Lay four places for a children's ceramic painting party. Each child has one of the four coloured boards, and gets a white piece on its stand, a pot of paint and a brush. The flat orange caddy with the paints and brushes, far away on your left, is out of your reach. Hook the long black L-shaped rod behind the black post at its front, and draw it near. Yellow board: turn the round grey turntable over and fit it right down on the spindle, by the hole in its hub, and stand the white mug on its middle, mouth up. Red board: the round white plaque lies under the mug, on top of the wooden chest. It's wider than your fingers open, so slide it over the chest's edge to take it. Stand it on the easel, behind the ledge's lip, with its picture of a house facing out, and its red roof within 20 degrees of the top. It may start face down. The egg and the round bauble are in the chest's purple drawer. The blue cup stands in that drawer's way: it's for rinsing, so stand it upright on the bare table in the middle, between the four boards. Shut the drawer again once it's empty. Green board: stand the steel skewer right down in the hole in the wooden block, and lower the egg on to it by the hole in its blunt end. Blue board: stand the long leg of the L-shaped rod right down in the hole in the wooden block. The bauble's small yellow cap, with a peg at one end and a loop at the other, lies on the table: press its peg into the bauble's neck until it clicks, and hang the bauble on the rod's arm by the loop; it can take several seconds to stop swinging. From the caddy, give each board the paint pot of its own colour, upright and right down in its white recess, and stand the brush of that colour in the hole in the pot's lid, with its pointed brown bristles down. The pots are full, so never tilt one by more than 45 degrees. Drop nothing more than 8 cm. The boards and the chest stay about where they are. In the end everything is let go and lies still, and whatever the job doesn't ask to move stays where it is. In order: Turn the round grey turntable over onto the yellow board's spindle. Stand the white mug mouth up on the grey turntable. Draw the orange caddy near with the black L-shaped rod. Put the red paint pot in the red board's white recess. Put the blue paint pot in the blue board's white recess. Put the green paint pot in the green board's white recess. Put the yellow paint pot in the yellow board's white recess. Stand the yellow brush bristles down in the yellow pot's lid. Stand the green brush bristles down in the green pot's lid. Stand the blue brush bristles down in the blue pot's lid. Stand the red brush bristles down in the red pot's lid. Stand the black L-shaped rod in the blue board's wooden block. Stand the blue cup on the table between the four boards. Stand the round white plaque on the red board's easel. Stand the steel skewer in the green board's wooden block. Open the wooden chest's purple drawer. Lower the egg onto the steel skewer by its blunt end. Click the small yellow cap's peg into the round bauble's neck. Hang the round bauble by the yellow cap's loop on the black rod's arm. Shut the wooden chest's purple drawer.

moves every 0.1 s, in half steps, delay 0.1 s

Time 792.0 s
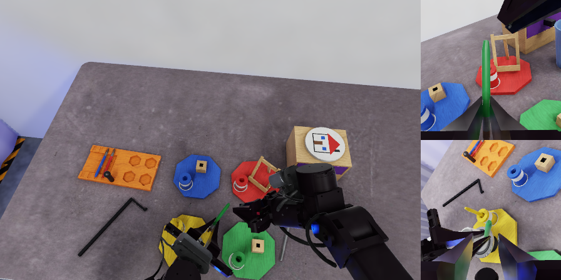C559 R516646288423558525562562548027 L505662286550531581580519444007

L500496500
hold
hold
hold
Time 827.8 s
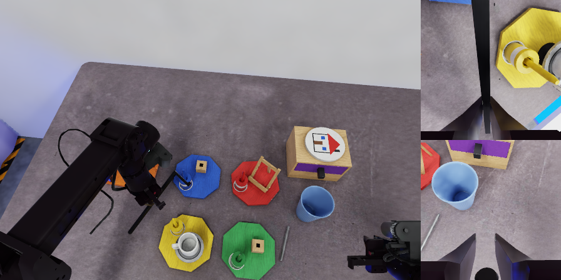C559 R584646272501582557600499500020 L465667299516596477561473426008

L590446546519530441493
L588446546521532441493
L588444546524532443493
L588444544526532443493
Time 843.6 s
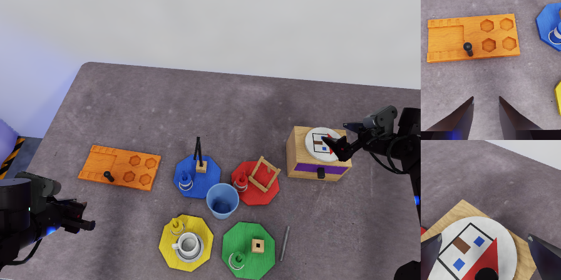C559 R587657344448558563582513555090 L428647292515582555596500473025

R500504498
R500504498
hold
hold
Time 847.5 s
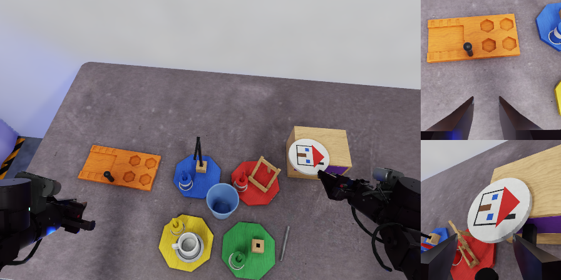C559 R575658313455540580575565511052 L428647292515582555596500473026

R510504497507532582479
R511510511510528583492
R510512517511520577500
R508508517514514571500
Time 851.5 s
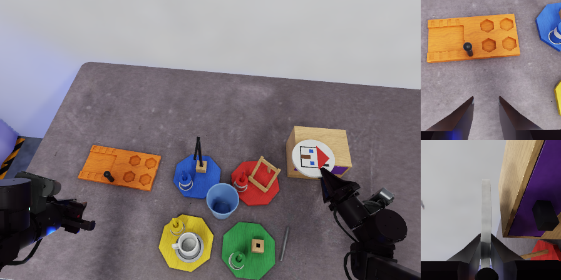C559 R573660318460502592505600500009 L428647292515582555596500473026

R461474438506476431492
R453500461508470425492
R451516479508466425492
R450518490512460426492
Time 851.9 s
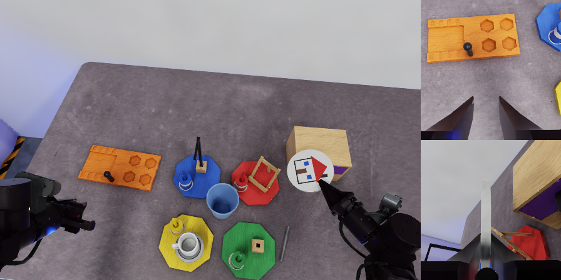C559 R566653306452519585548587508009 L428647292515582555596500473026

R451514492518456428492
R451512492520452431492
R450510490523448433492
R450514506525444439492
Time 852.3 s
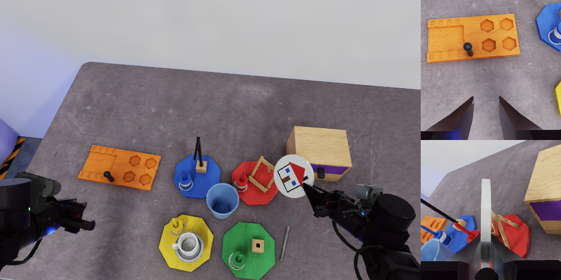C559 R558656306443535574576556532009 L428647292515582555596500473026

R448518522526442443492
R451522550523448453492
R456524569520454464492
R467534546514470478492
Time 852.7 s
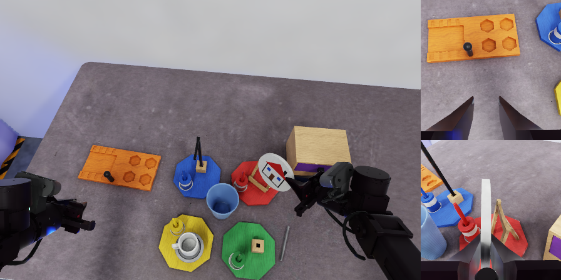C559 R551659312435546561575525561009 L428647292515582555596500473026

R475542513507484489492
R486524502504494498492
R494504501
R496494502
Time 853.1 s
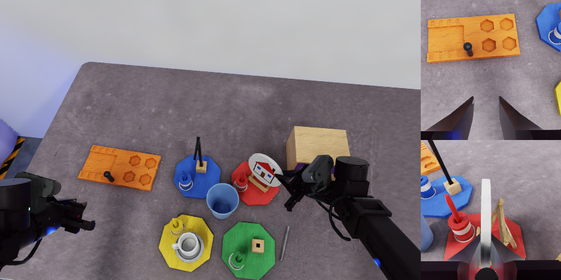C559 R546667318433550555569514571009 L428647292515582555596500473026

R496494500
R498496498
R498496498
R496496498
R496496498
R498496498
R498496498
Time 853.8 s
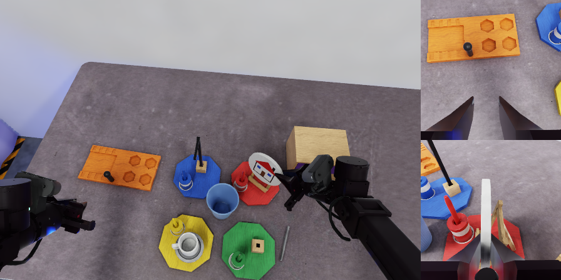C559 R546667318433550555569513572009 L428647292515582555596500473026

hold
hold
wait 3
R502504502498498498492
R504508502
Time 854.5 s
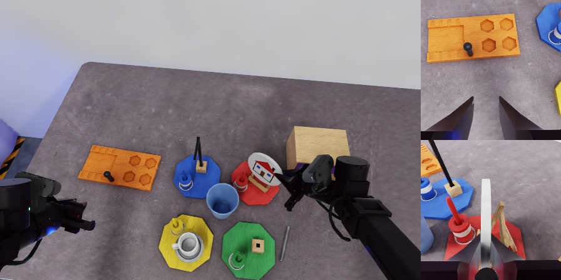C559 R546666318432549555568513572009 L428647292515582555596500473026

R504508502
R504510502
R502512500
R500518498
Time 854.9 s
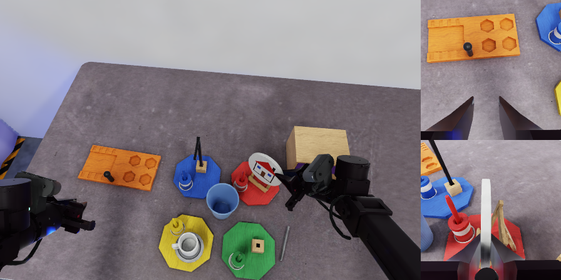C559 R546667318432550554568513572009 L428647292515582555596500473026

R498520498
R498522498
R496520498
R496520498
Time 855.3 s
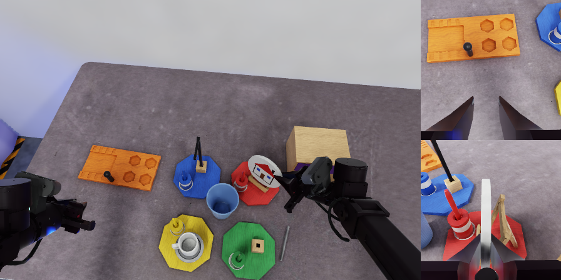C559 R546669317432550554568514572009 L428647292515582555596500473026

R496520498
R498518498
R498514500
R500508502
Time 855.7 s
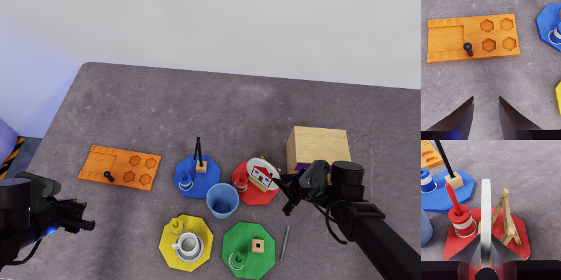C559 R545671317432550554567513573009 L428647292515582555596500473026

R500508502
R502508502
R502506502
R502506500
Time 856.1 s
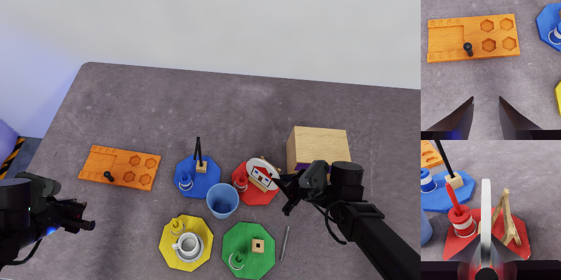C559 R545672317432550554567513573009 L428647292515582555596500473026

R502506500
R502506500
R502506500
R502506500
R502506500
R502504500
R500500500500500500492
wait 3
R500500500500500500514
R500500500500500500510
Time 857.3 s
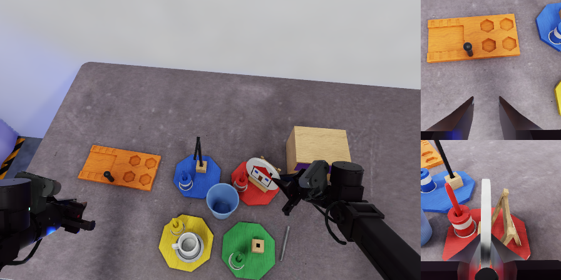C559 R545672317432549554567513573010 L428647292515582555596500473026

R500500500500500500506
R498492500
R498492500
R498494500
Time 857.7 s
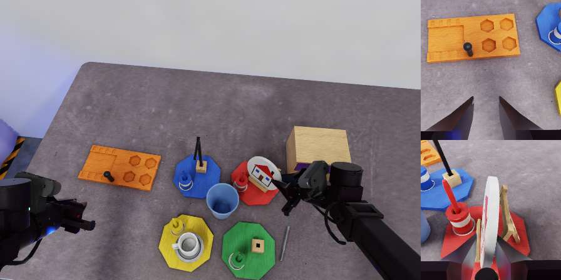C559 R546673317433550554568513572018 L428647292515582555596500473026

R509488495
R523482489
R532476482
R538476478
R527488457482510498500
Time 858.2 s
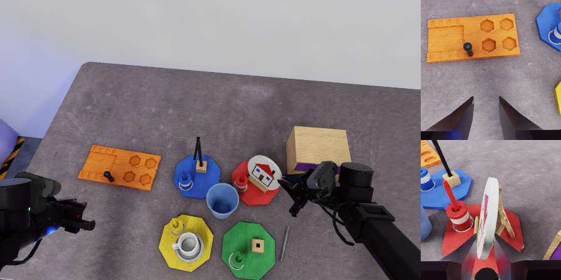C559 R549670316433550554568514572018 L428647292515582555596500473026

R517502438461520496500
R506520429445536492500
R499534424436546489500
R495540420438556483500
